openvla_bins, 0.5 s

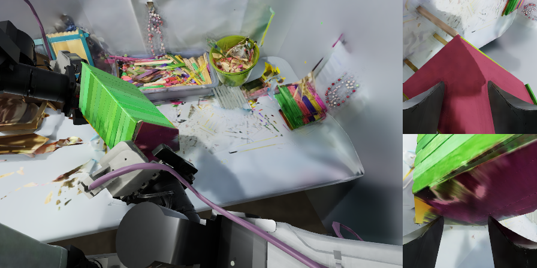R -87 49 399, -49 -62 61, 75 -66 -6, 54. L -200 -58 460, 72 10 69, 55 -68 -47, 54. Camera 557, 3 -45 -89

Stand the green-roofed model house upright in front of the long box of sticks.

152 105 116 135 103 78 159 144 121 105 131 119 88 159
